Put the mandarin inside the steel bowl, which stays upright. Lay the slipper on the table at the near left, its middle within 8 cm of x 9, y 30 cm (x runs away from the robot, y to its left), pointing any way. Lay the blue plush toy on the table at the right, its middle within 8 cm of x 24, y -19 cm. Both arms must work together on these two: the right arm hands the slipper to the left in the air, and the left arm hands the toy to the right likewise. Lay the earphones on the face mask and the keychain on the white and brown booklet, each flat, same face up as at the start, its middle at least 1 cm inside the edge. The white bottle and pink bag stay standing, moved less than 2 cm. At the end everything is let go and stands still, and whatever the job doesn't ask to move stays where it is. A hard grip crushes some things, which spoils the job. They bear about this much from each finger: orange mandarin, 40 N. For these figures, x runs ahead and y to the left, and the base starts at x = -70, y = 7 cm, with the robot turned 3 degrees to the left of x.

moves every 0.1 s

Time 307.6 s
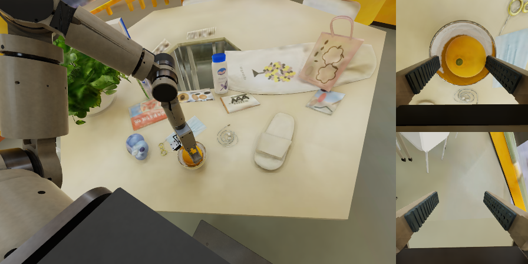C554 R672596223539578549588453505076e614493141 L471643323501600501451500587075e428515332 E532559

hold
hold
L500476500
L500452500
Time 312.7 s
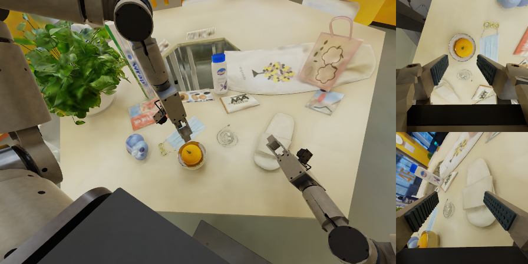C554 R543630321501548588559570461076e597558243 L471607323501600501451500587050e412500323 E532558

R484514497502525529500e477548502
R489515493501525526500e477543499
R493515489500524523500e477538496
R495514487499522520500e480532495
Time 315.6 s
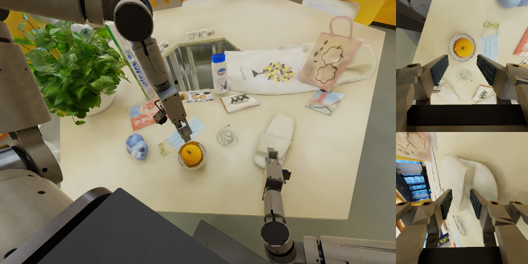C554 R541648321524553581485584449033e581591238 L471607323501600501451500587050e412500323 E532558

R502500505
R502500505
R501500504
R501500504
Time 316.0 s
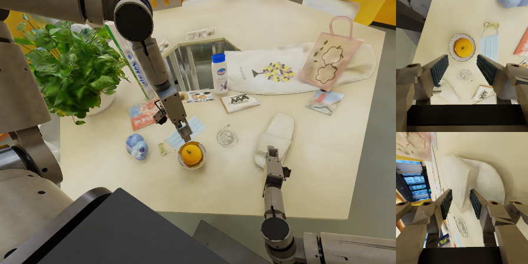C554 R541648323525553581485585449033e581590238 L471607323501600501451500587050e412500323 E532558

R501500504
R501500503
R501500503
R501500503
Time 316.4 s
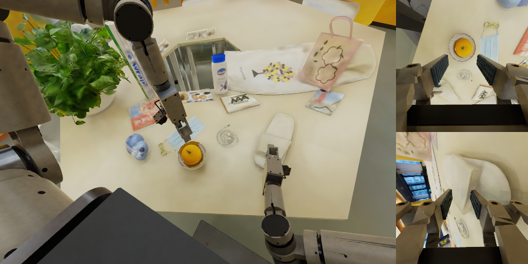C554 R541648324525553581485585449033e581590238 L471607323501600501451500587050e412500323 E532558

R501500502
R501501502
R501501503
R501500503
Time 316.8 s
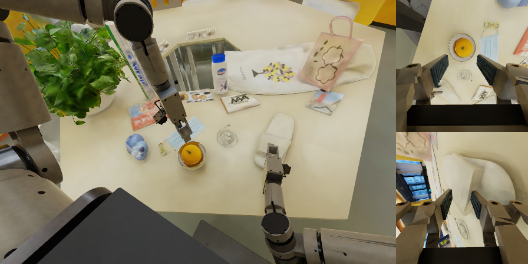C554 R542648325525553581485585449033e580590238 L471607323501600501451500587050e412500323 E532558

R501500502
R501500502
R501500503
R500500503
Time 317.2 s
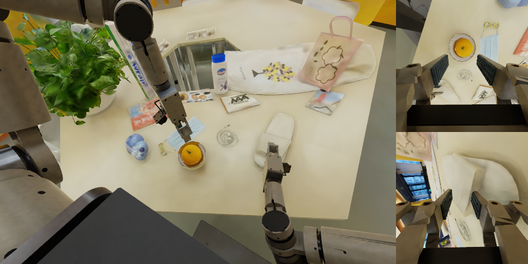C554 R542648326525553581485585449033e580589238 L471607323501600501451500587050e412500323 E532558

R500500502
hold
hold
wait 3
R501500500500500500467
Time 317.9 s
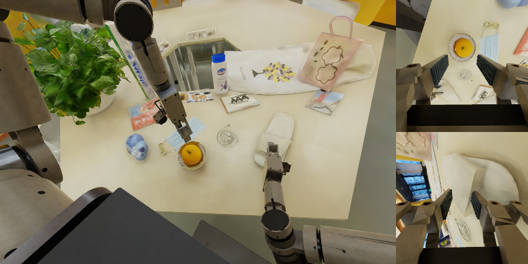C554 R542648326525553581485585449028e580589238 L471607323501600501451500587050e412500323 E532558

R500500500500500500467
R500500500500500500478
R500500500500500500493
R500500500500500500494
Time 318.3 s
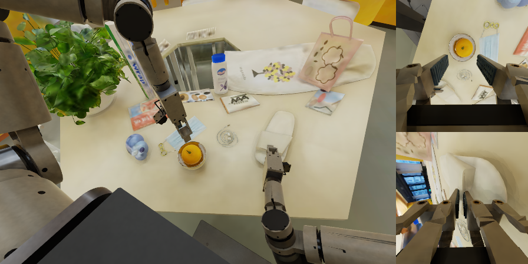C554 R542648326525553581485585449006e580589239 L471607323501600501451500587050e412500323 E532558

R500500500500500500495
R500500500500500500495
R500486501
R500471502
R501456504507500498495
